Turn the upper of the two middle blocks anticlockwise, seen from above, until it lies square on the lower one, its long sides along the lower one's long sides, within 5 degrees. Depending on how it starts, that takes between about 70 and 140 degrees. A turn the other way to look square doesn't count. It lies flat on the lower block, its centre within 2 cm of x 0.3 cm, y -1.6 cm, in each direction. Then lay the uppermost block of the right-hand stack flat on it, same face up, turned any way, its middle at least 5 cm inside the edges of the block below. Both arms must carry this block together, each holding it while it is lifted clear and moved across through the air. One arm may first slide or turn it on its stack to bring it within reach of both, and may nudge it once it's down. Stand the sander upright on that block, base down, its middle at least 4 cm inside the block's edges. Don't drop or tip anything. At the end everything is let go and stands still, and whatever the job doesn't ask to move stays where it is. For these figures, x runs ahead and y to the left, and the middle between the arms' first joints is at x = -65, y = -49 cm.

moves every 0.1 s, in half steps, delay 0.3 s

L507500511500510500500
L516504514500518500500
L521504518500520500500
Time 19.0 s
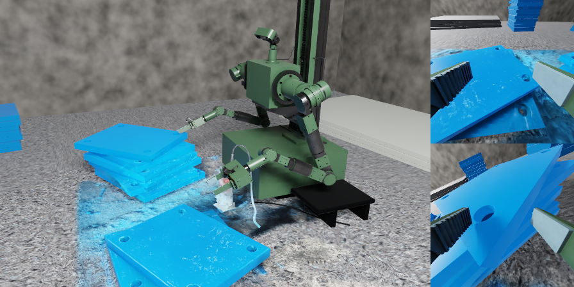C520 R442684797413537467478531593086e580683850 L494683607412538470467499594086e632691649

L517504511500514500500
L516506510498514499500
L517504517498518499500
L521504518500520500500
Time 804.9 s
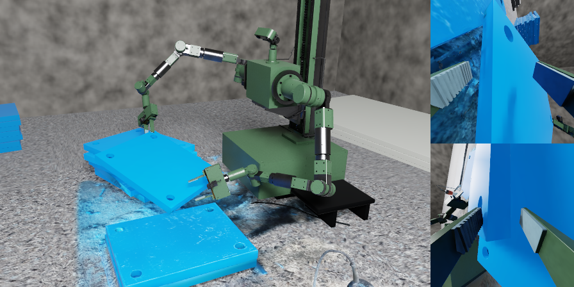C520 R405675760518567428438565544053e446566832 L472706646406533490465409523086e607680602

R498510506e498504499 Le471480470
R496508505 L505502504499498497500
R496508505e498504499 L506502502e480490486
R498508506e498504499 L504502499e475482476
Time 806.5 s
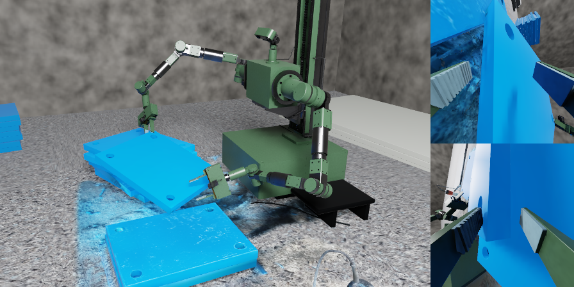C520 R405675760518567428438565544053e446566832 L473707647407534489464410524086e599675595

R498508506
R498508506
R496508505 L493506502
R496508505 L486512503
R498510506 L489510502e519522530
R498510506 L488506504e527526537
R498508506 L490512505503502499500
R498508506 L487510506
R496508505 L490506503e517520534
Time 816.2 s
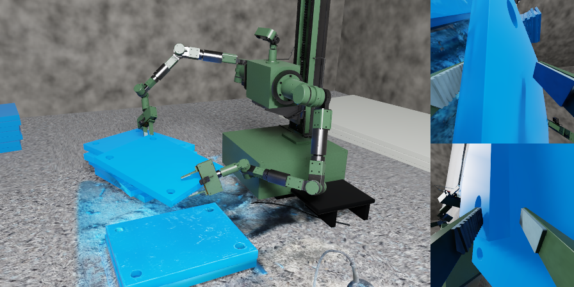C520 R404679761518567428438564544053e445570832 L464703649407535491464410523087e605687616

R499512504
R498512506
R498512506
R499512504
R499512504
R499512504
R499512504
R498512506 L498502493
R498512506 L494504487500502500500
R499512504 L487504483
R499512504 L485502477
R499512504 L485500477500502500500
R499512504 L485500477
R498512506 L483500477499502502500
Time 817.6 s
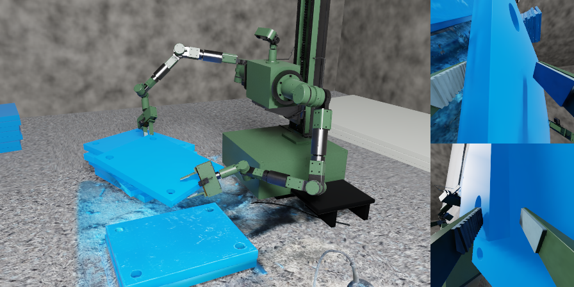C520 R404679761518567428438564544053e445570832 L462704646407535492464410524087e604686614

R499512504 L483500477
R499512504 L484500475499502502500
R498512506 L490500486
R498512506 L490500486
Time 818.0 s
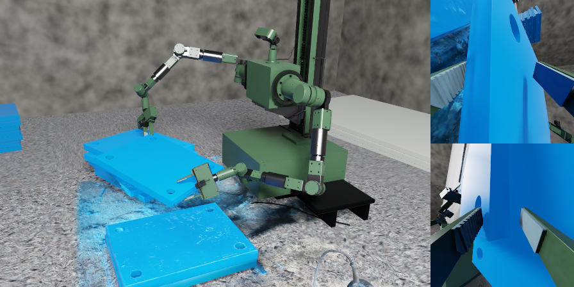C520 R404679761518567428438564544053e445570832 L459704641406535493465410525087e603685611

R499512504 L486498480500502500500
R499512504 L483498477499504502500
R498512506 L483498477
R499512504 L490500486
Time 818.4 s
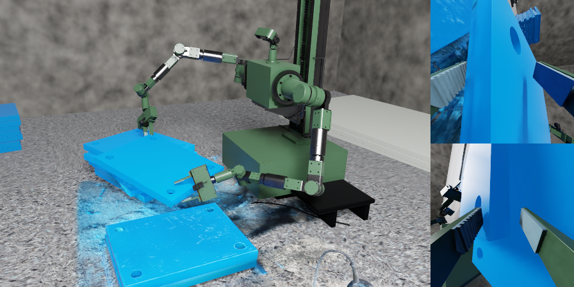C520 R404679761518567428438564544053e445570832 L456704637406534494466409525087e601683608

R499512504 L490498488
R498512506 L488500485
R498512506 L487500483499502502500
R499512504 L488500485
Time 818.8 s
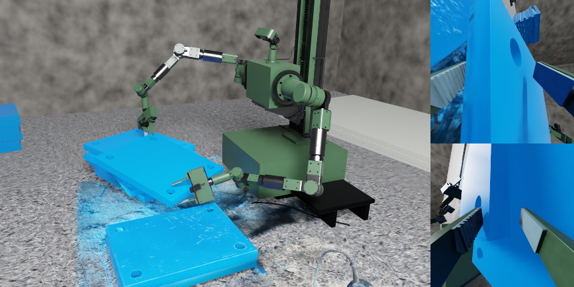C520 R404679761518567428438564544053e445570832 L453704634406533496467409526087e600682606

R499512504 L490498486
R498512506 L491498488
R498512506 L493500491
R499512504 L495498492
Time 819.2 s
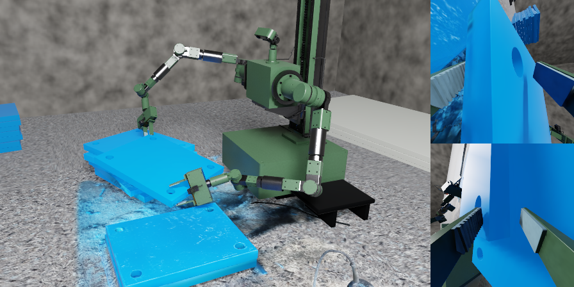C520 R404679761518567428438564544053e445570832 L451704631406533496467409526087e599681604

R499512504 L495498492502502501500
R498512506 L493500491
R499512504 L495500492
R499512504 L494498493
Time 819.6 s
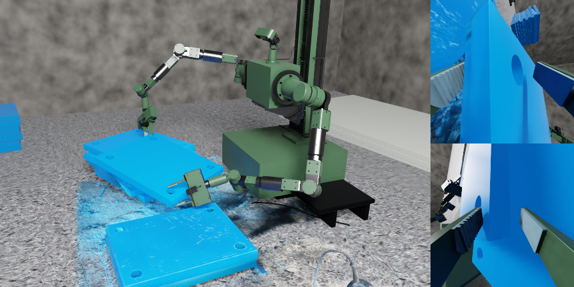C520 R404679761518567428438564544053e445570832 L450704629406533497468409526087e598680603

R499512504 L494498493
R498512506 L495498492499502502500
R498512506 L495500492
R499512504 L496502494
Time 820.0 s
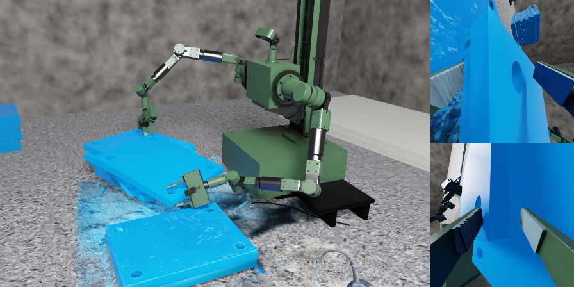C520 R404679761518567428438564544053e445570832 L449704627405533497468409526087e597680602

R499512504 L496500494
R498512506 L496498494
R498512506 L494498493
R499512504 L494500493
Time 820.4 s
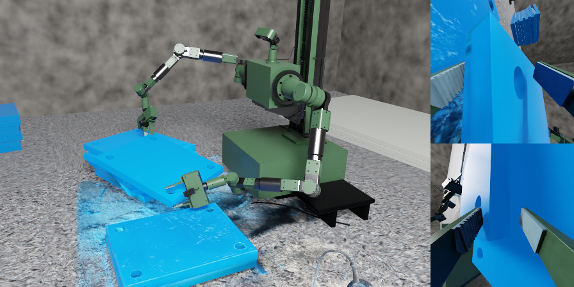C520 R404679761518567428438564544053e445570832 L448705626405532498469409526087e596679601

R499512504 L498500495
R499512504
R498512506
R498512506
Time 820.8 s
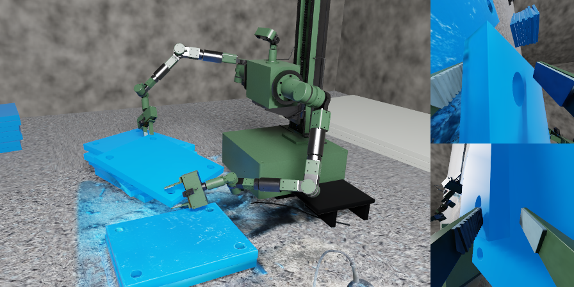C520 R404679761518567428438564544053e445569832 L447704625405532498469409526087e596679601

R499512504
R499512504
R499512504
R498514506
R498512506
R499512504
R499512504
R498512506
R499512504
R499514504 L499498502
R498512506 L497496501
R499512504 L497494501
R499512504 L497492501
R499512504 L499494502
R499510504
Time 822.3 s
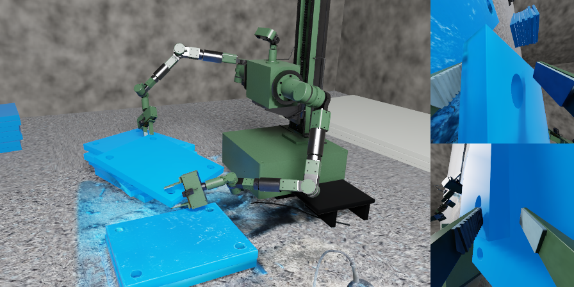C520 R404679761518567428438564544053e445569832 L446704624405532498469409526087e596679601

R499508502 L499498502
R497506501 L497496501499502502500
R499504502 L497496501
R500504500 L500496500
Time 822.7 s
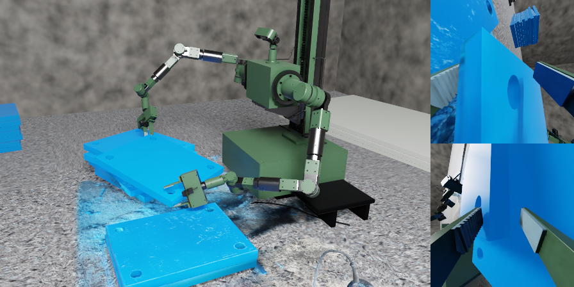C520 R404679761518567428438564544053e445569832 L446703624405532498468409525087e595678600

R498502499
R498500499 L499496502
R498500499 L499496502
R498500499 L499494502
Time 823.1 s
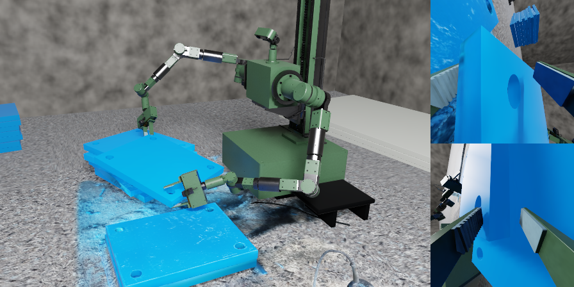C520 R404679761518567428437564544053e445569832 L446703624405532498469409526087e595678600

R501500498 L497494501
R498498499 L497494503
R499498497 L499494504499500502500
R499498497 L499492502
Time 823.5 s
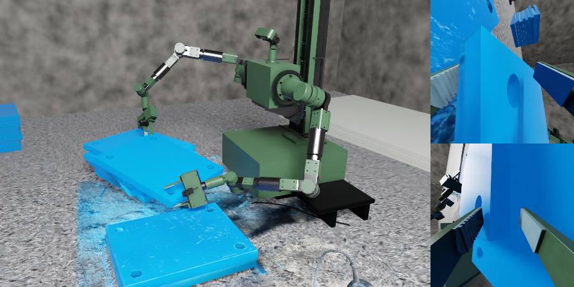C520 R404679761517568429436563545051e445568832 L446703625405533498468409525088e595678600

R499496497 L497492501
R499496497 L497492501497502503500
R501496496 L499492502
R501494496 L499494502
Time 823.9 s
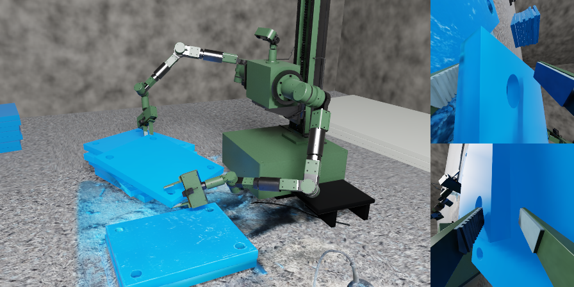C520 R404679761517568429436562545050e445568831 L446703624405533498468409524089e595678600

R499492496 L497494501
R499492496 L497494501
R501496498 L499496502
L500496500498502499507
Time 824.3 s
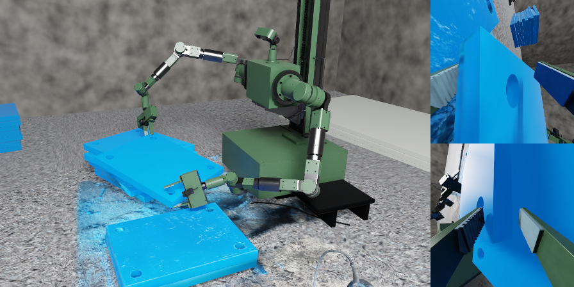C520 R404678760517568429436562545049e446567831 L447703625405532498469408525089e595678600

hold
hold
hold
hold
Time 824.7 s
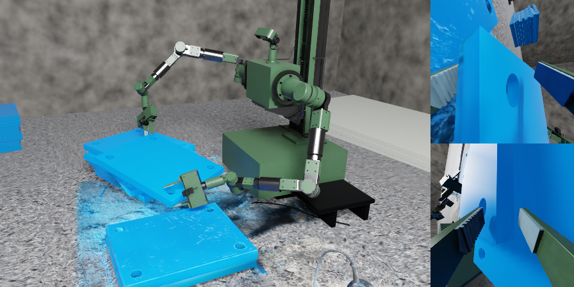C520 R404677760517568429436562545049e446566831 L446703625405532499469409526090e595678599

R501496498495502496514 L500502500
R501494496488506491509
R504494495484508490510 L500502500
R506496496483508489508 L500504500
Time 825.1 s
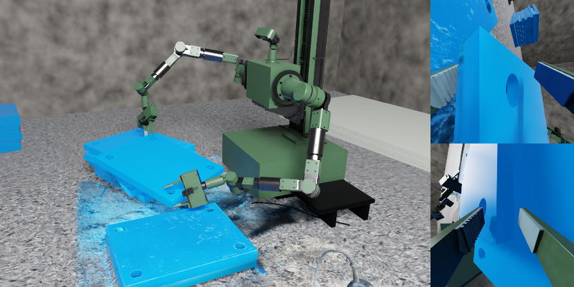C520 R404677759518568429437563544058e446568832 L446703624405532499469409526090e595678599

R506498496483508487509
R506500496483508487506 L499502502
R504502495483508487500 L500504500
R503502497483508489500
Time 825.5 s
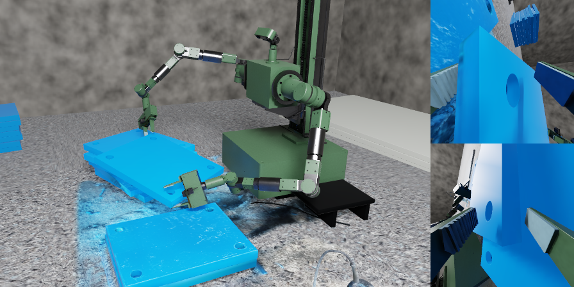C520 R405676758518557420445573540072e445572836 L446703625405532499469409526090e595678599

R505504493489506494500
R504508489495504496500
R503506486
R502504490
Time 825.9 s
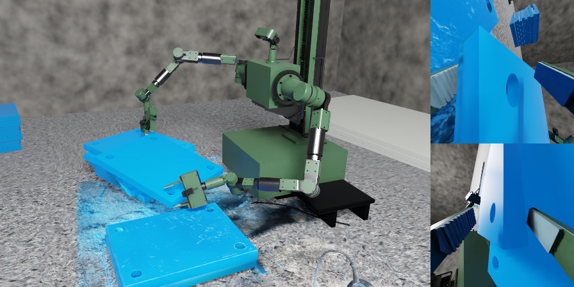C520 R406676758518547413453581534074e444578840 L446704625405532499469409526090e595678600

R501504492
R502504490498500499500
R502504490
R503504491
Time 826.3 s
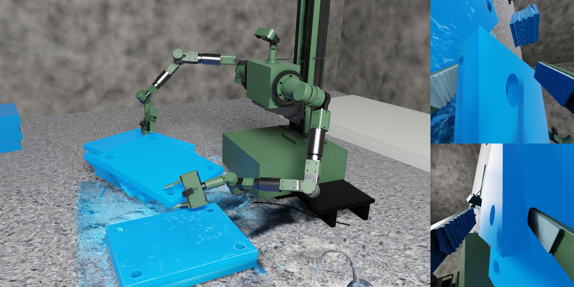C520 R406677755517546413454582534074e444580840 L446704625405532499469409526090e595678600

R503504492498500499500
R502502494
R502504494
R501504492499502497500
